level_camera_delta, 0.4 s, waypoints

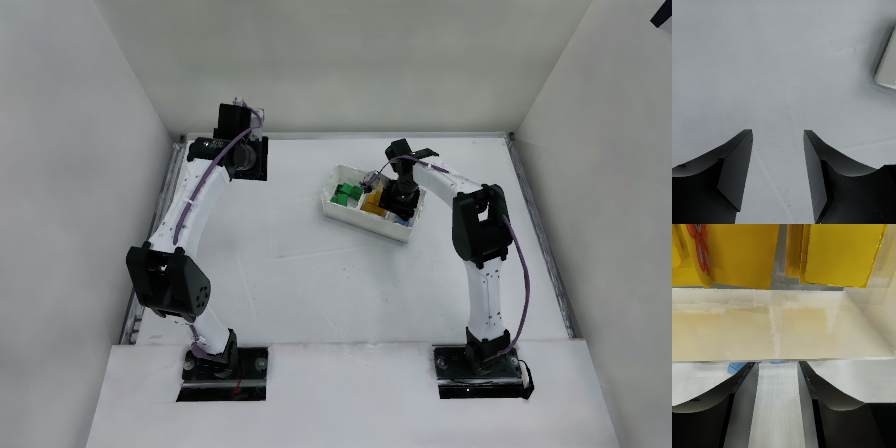R 201 925 600, -11 99 12, 30 -8 95, 31. L -210 725 589, 1 77 64, 100 5 -7, 44. Camera 963, 0 86 52, 100 0 0

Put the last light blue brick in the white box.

R510394464494500499501 L500500500500500500501
